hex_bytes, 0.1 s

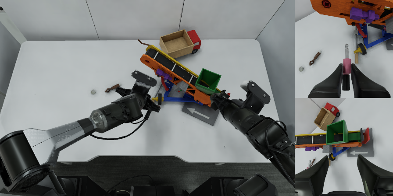R 216 602 247, -12 74 66, 79 48 -39, 55. L -32 686 308, 11 84 53, 89 15 -42, 16. Camera 847, -2 92 40, 100 2 0

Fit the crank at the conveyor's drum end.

7BE78486B7F27E07E176B85D7747B2835873845FFF
